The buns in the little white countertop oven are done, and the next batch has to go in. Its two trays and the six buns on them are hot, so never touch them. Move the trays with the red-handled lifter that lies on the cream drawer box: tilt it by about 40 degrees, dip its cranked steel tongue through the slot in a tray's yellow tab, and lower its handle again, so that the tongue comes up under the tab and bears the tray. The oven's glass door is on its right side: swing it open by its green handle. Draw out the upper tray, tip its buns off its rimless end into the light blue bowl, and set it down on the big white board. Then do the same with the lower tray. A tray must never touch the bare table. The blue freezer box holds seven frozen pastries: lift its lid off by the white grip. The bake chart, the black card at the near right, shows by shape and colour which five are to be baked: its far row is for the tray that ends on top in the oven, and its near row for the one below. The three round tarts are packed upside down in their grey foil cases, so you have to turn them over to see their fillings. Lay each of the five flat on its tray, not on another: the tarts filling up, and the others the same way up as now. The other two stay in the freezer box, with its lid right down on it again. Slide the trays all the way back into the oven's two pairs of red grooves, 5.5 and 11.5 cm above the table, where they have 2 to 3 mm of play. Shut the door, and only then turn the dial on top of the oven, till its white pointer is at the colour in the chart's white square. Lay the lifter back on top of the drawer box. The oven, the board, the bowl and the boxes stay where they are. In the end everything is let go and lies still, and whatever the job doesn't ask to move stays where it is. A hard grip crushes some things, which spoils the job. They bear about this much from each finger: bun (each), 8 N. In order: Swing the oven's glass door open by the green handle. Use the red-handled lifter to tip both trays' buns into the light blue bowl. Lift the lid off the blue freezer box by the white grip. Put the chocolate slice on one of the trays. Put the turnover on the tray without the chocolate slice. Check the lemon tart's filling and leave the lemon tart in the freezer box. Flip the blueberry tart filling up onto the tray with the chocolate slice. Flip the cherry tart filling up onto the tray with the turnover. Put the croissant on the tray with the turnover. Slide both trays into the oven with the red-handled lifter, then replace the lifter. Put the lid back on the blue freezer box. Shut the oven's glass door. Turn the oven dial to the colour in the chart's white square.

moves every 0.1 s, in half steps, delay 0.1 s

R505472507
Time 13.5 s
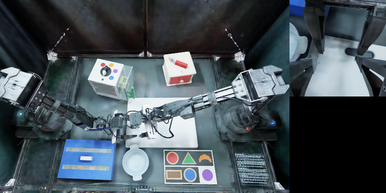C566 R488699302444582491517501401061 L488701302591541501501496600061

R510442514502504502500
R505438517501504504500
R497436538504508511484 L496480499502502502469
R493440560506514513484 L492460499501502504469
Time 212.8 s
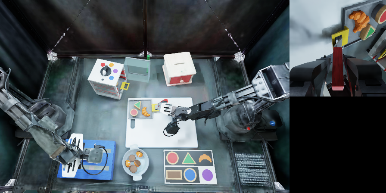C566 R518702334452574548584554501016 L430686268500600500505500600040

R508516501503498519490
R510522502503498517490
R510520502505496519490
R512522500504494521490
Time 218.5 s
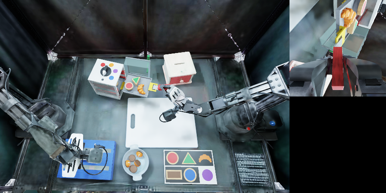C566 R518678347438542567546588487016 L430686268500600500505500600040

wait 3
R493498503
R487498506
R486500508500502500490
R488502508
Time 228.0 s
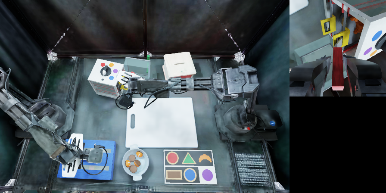C566 R477674358472577557585548477015 L430686268500600500505500600040

R497492506497502485490
R499496506498502491490
R499498504
hold
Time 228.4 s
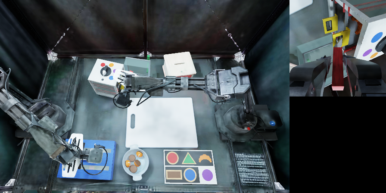C566 R477673359477580556587542475015 L430686268500600500505500600040

hold
hold
hold
R503494494
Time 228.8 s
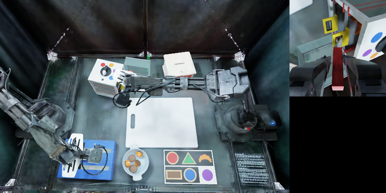C566 R477673359478580556587542475016 L430686268500600500505500600040

R506486487502498502490
R508482487
R513480486
R513478484
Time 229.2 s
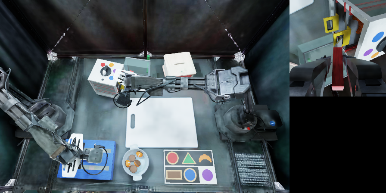C566 R478673359478580556588541476016 L430686268500600500505500600040

R513478486
R513480486
R512482488
R506486489
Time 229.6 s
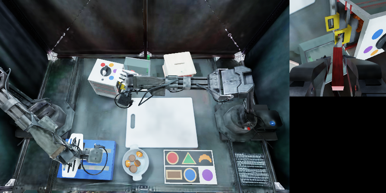C566 R479671358477580556588542476016 L430686268500600500505500600040

R498490489
R498492491500498500490
R497494493
R497490493
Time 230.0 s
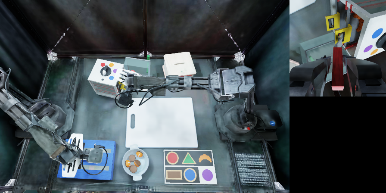C566 R479671358478580556588542476016 L430686268500600500505500600040

R495486493
R500470492500500502490
R502452490499500506490
R527446485 L526490501498498500490
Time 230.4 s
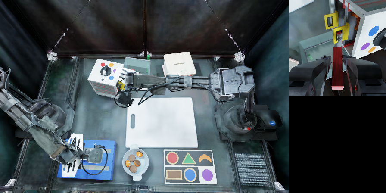C566 R479668358478580556588542475016 L430686268500600500505500600040

R553442479499500504490 L553480502496498499490
R553454479 L554478504496498497494
R545456500503508507490 L561476509495498495500
R543454522504516511490 L569472511493498497500
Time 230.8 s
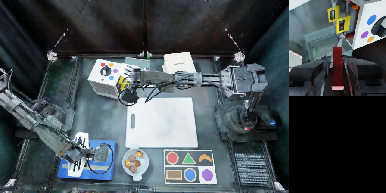C566 R486659357476579557585545474016 L439683269501600497505503600031

R544440539503522515490 L583468515493496495500
R540440548503524519490 L585470524493496495500
R534442549504524521490 L583470526493498495500
R527444550506524521490 L582468530493496495500
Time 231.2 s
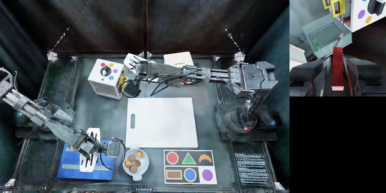C566 R492650365477575562576553463016 L453679273503600493504506600031

R517460530503514515490 L555478522495496495500
R517456530503514519490 L552478526495498493500
R518444534504518523490 L561476532495500493500
R523434543505522527490 L574472540495498493500
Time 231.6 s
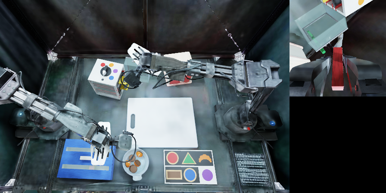C566 R494646369476573564569559458016 L461676276506599491504509600031

R518450532505514519490 L553480532497496495500
R520454532505514519490 L551480534495498493500
R520452532506516521490 L556478539496500491500
R529448542506522523490 L568474551496498491500
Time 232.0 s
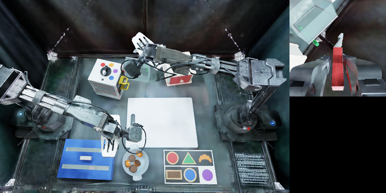C566 R497639375475569568557567453016 L470674282508599489504510599031

R521460530505514517490 L550478538495496493500
R525464529505514517490 L545480541497498493500
R527466531505516519490 L550478546498500491500
R535466539504520521490 L560476560498498489500
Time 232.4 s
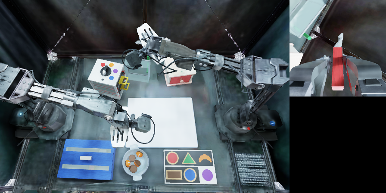C566 R500633381475565572545573450016 L478672290511599488503512599031

R527478527504514513490 L543480545498496491500
R527478527503514515490 L540480546498498491500
R529472530505516519490 L545480553498500491500
R535464539506518521490 L552478569498498489500
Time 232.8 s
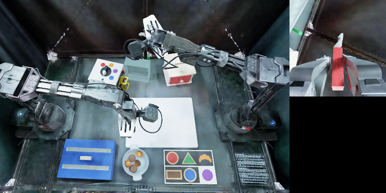C566 R504629387476561576533578447016 L486671298514598487503512599031

R529476530505514515490 L537480552498496491500
R529476528505514515490 L535480551500498492500
R531474528505514519490 L538480556500500490500
R538468538506516521490 L544478571500498490500
